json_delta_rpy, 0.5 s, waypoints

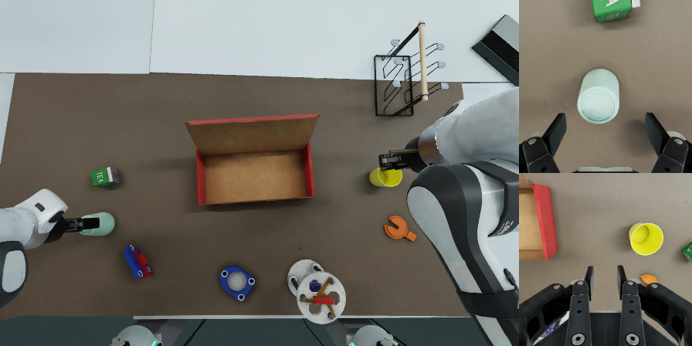R 570 -320 273, 0 0 -100, 8 -100 0, 30. L 417 491 122, -1 -1 -100, 10 -100 1, 88. Camera 458 11 882, 15 -2 -99, 1 -100 2

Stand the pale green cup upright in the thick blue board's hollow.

{"right": {"position": {"x": 1.1, "y": 0.2, "z": -0.6}, "rotation": {"roll": 0.0, "pitch": 0.1, "yaw": 0.0}}, "left": {"position": {"x": -4.2, "y": 9.1, "z": -17.8}, "rotation": {"roll": 0.5, "pitch": -0.4, "yaw": -0.9}}}
